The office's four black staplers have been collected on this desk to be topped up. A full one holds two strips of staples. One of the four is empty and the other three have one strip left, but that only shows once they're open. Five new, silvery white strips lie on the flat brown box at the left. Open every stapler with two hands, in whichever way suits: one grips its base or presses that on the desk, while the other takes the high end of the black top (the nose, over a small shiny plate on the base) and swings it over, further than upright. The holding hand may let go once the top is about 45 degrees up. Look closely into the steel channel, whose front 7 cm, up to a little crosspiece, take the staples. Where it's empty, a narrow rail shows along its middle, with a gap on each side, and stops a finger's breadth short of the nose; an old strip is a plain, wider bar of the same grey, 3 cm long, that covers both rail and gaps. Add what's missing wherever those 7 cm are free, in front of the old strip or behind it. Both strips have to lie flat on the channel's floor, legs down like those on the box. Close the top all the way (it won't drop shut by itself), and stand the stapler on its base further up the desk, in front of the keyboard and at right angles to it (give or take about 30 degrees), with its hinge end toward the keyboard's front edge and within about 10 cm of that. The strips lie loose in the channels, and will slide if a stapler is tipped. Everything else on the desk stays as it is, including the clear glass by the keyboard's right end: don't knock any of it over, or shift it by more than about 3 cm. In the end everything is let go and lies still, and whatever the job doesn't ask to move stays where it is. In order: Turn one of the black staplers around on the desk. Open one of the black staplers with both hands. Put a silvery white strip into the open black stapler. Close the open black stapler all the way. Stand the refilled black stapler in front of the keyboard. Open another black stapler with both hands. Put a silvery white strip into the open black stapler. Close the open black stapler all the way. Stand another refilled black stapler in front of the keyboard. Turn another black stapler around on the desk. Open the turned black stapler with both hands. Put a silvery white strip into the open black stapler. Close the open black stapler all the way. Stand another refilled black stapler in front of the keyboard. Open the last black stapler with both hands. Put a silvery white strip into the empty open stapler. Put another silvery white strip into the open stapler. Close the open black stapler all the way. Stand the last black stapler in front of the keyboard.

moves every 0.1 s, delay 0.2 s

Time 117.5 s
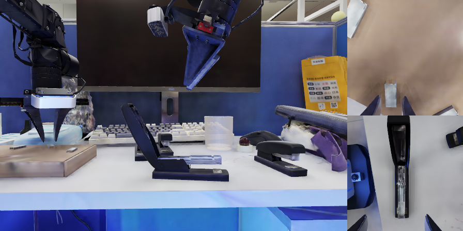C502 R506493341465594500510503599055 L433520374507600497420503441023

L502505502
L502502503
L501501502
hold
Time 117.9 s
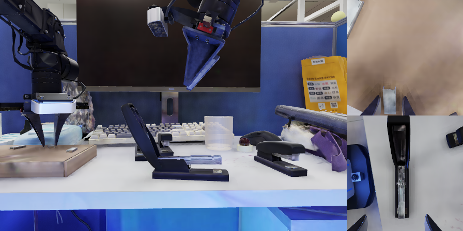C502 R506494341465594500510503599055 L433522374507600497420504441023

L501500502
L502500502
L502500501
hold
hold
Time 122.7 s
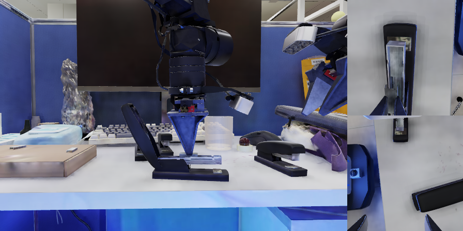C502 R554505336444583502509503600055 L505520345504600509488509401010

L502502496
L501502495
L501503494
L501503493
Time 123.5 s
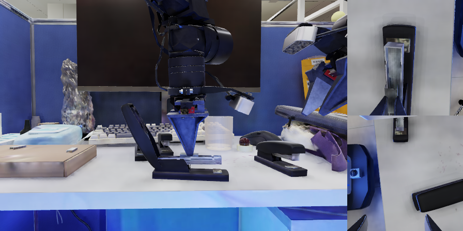C502 R554505336444583502509503600055 L505520345506599511489511401010

L500503494
L500503494
L500503494
L500503495
L500501498
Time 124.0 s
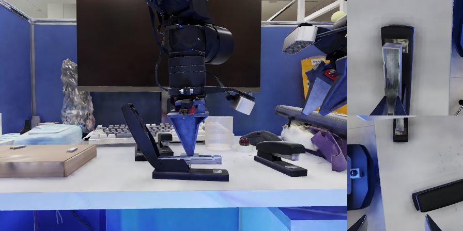C502 R554505336444583502509503600055 L505520344505599510488510401010

L500501498
L500501498
L500501498
L500501498
L501501498
L501501498
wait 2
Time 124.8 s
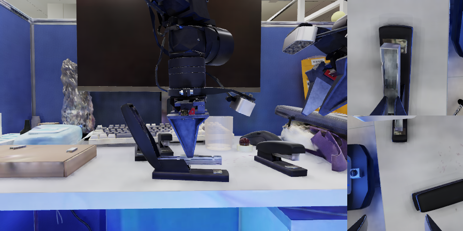C502 R554505336444583502509503600055 L505520343505599510488510401010

hold
L500501499499501500514
L500500499499500500511
L500500500500500500507
L499499504
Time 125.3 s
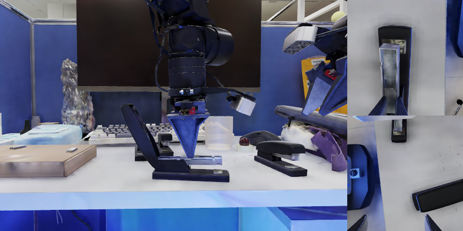C502 R554505336444583502509503600055 L505521342506600507488507401019

L499499504
L500499504
L500491504
L500483504
L493473491
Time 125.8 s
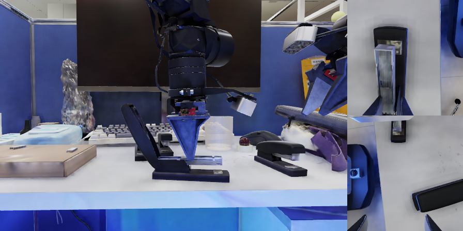C502 R554505336444583502509503600055 L505521342506600507488508401019

L486468478
L470465472501499493500
L457465474500497486500
R487497501500500498500 L447475490499496480500
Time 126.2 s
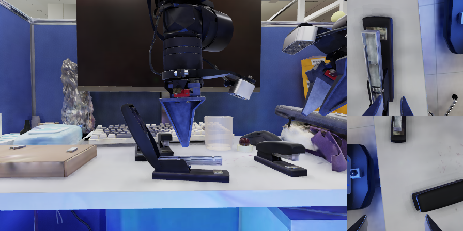C502 R554505336444583502509503600055 L500512333506600506487506401019

R473494502500500497500 L443485504500496477500
R456490505500500493500 L443491515500497476509
R446488509500502491500 L445491521500498476510
R441486510500503490500 L447489527500499475513
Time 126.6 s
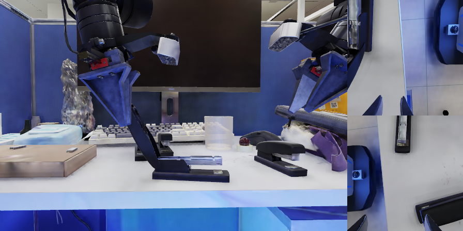C502 R544502336446584500506504600055 L475506331531595502497503400023

R442488510499504490500 L448488530500500476509
R442490509499504490500 L448488530500500476512
R442490508499504490500 L447489528499500476509
R455492507499504491500 L457490519500501483507
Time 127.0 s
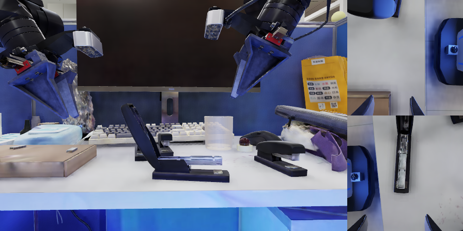C502 R519496339456590500506503600055 L453504343558582502504500400039

R468495506499504492500 L467492510501502489500
R487499504499504495500 L486492503502502495500
R499501503500503497500 L497493501502501497500
R503501504 L502494501
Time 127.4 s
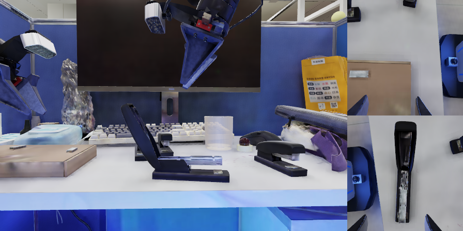C502 R504493339463593499508504600055 L439504349569572502504498400046

R502501505 L501494501
R502501505 L501494501
R502502504 L501494501
R501501503 L500495501
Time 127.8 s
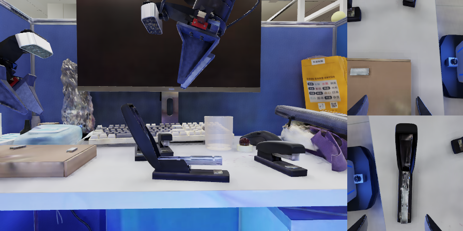C502 R504493339464593499509504600055 L439503349570572501504498400046

R500500503 L500496501
R500500502 L500497500
hold
hold
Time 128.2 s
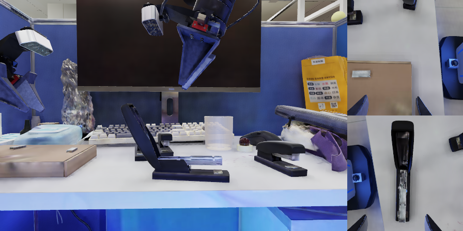C502 R504493340465594500509503600055 L440502349570571502504499400046

hold
hold
R478506503
R456512507500501499500
R444522506500501499495
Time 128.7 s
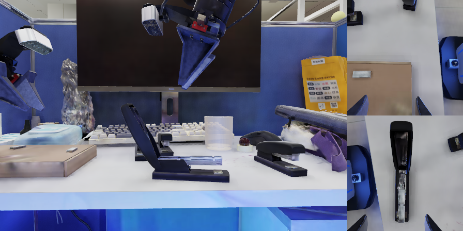C502 R503494342465594501510503599055 L440502349570571502504499400046

R447527506500502499495
R467522506501502499494
R483516505
R494505503501501500488
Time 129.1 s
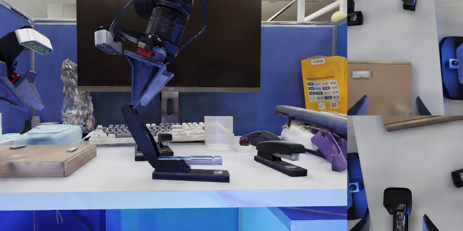C502 R483504343467594501510503599050 L440502349570571502504499400046

R498501503501501500489
R499499501500501500494
hold
hold
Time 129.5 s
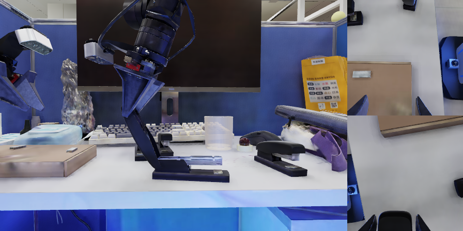C502 R482505344467594502511502599038 L440502349570571502504499400046

hold
R500500500500500500462
R500500500500500500462
R500500500500500500474
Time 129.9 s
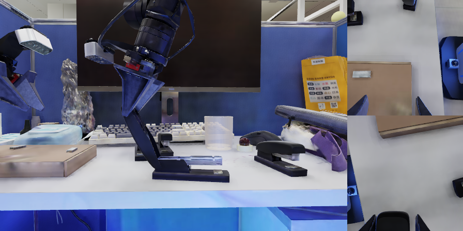C502 R482505344467594502512502599027 L440502349570571502504499400046

R500500500500500500474
R500500500500500500474
R503498499501500505490
R507496499501500510490
R511493497501499517490
R515491498502499523490
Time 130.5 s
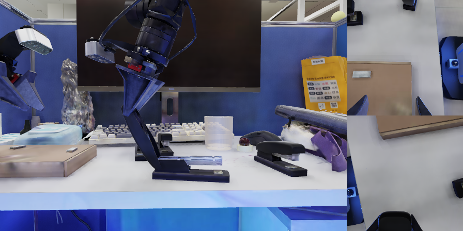C502 R483505344462592503512501599027 L440502349570571502504499400046

R516491498503499525490
R516493498504499525490
R516495498505499525490
R517496498505499526490
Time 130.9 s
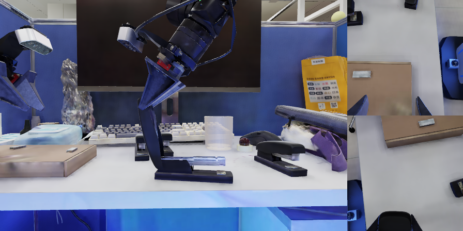C502 R489502343436576506512502599027 L440502349570571502504499400046

R516498498504499526490
R516499498504499525490
R517501499505500524490
R517503498505500524490
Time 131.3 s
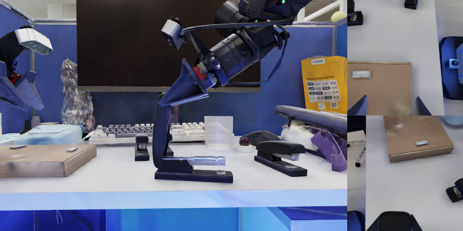C502 R496502342414550509511502599027 L440502349570571502504499400046

R520508498503500513505
R523512499501500501500
R526522497498501487500
R529531496496502477500
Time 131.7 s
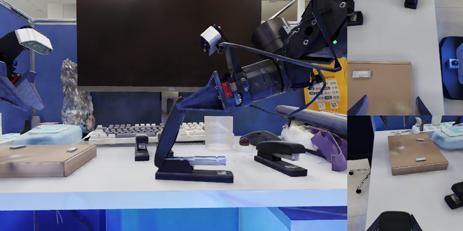C502 R502503341405531509509500600027 L440502349570571502504499400046

R528540496495503472500
R527547496495503469500
R523549496496503472500
R519547496496503476500
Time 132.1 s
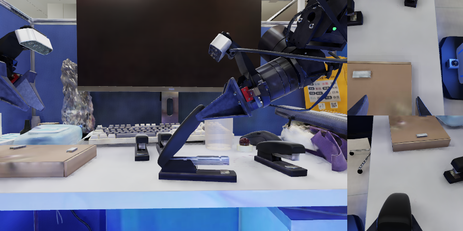C502 R511510341415552508509500600027 L440502349570571502504499400046

R511533496498501487500
R505523497499500495500
R502514498
R502508498
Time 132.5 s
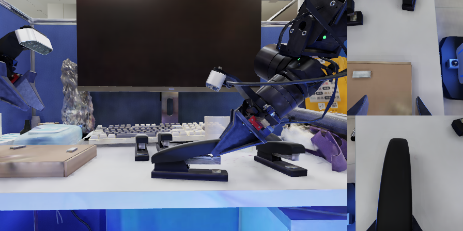C502 R516523340427568508512501599027 L440502349570571502504499400046

R501504498
R501504498
R501504498
R501504498
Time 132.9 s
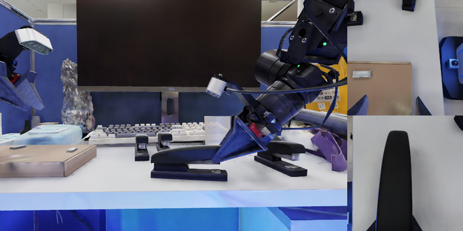C502 R516524340427568508512502599027 L440502349570571502504499400046

R501504498
R501503498
R502503498
R502503498
R501503498
